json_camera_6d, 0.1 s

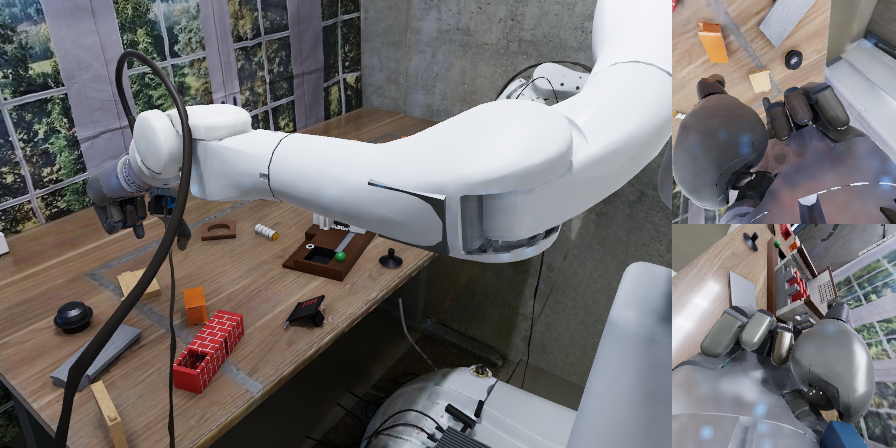R 179 -149 1181, -72 26 -64, 16 -84 -51, 68, tips -78 -121 231, -78 -203 231, -38 -144 129, -10 -143 128, 2 -156 117. L -269 27 783, -2 86 51, -93 -20 31, 66, tips -73 126 224, -73 204 225, -30 148 125, -9 148 127, 6 160 114. Camera 550, 0 -88 -48
{"right": {"position": [0.179, -0.149, 1.181], "rotation": [0.675, 0.470, -0.568, 0.157, -0.845, -0.512], "gripper": 0.068, "thumb": [-0.078, -0.121, 0.231], "index": [-0.078, -0.203, 0.231], "middle": [-0.038, -0.144, 0.129], "ring": [-0.010, -0.143, 0.128], "little": [0.002, -0.156, 0.117]}, "left": {"position": [-0.269, 0.027, 0.783], "rotation": [-0.374, 0.466, -0.802, -0.927, -0.203, 0.314], "gripper": 0.066, "thumb": [-0.073, 0.126, 0.224], "index": [-0.073, 0.204, 0.225], "middle": [-0.030, 0.148, 0.125], "ring": [-0.009, 0.148, 0.127], "little": [0.006, 0.160, 0.114]}}

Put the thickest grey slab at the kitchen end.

{"right": {"position": [0.179, -0.149, 1.181], "rotation": [0.675, 0.471, -0.568, 0.157, -0.844, -0.512], "gripper": 0.070, "thumb": [-0.078, -0.122, 0.231], "index": [-0.078, -0.203, 0.231], "middle": [-0.038, -0.144, 0.129], "ring": [-0.010, -0.143, 0.128], "little": [0.002, -0.156, 0.117]}, "left": {"position": [-0.287, 0.038, 0.772], "rotation": [-0.375, 0.435, -0.819, -0.927, -0.206, 0.315], "gripper": 0.069, "thumb": [-0.073, 0.126, 0.224], "index": [-0.073, 0.204, 0.225], "middle": [-0.030, 0.148, 0.125], "ring": [-0.009, 0.148, 0.127], "little": [0.006, 0.160, 0.114]}}
